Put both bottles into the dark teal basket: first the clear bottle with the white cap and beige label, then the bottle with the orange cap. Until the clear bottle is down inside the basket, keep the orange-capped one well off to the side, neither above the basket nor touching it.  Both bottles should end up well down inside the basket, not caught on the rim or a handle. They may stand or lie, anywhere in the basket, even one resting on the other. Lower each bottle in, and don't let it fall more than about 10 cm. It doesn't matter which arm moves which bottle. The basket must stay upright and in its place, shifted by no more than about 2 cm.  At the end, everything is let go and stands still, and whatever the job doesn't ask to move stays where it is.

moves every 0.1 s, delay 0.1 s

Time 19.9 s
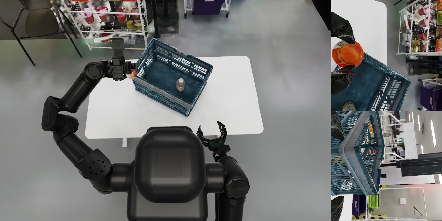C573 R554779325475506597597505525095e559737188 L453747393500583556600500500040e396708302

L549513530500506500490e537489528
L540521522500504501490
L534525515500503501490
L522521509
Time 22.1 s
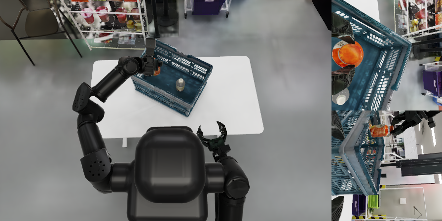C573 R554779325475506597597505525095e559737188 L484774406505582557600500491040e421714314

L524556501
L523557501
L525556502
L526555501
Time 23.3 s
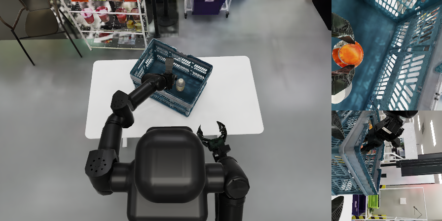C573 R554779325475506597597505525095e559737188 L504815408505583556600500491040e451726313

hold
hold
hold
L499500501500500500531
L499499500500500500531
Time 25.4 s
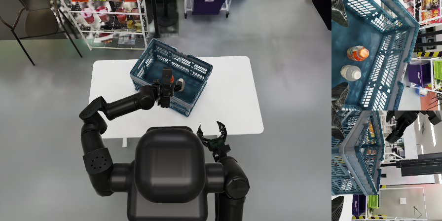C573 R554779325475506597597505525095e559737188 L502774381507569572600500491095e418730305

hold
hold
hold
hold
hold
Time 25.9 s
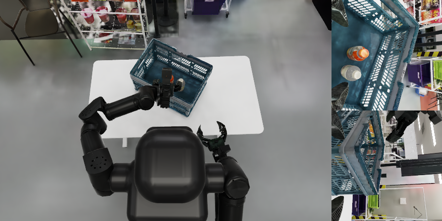C573 R554779325475506597597505525095e559737188 L501774381506569572600500491095e417730305

hold
hold
hold
hold
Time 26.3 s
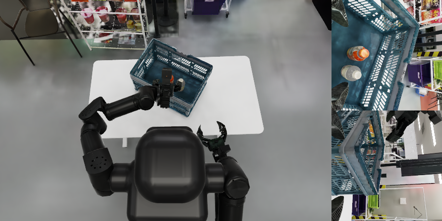C573 R554779325475506597597505525095e559737188 L501774381506569572600500491095e417730305

hold
hold
hold
hold
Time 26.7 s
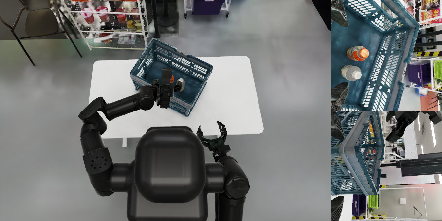C573 R554779325475506597597505525095e559737188 L501774381506569572600500491095e417730305

hold
hold
hold
hold
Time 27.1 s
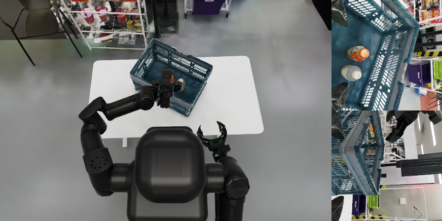C573 R554779325475506597597505525095e559737188 L501774381506569572600500491095e417730305

done
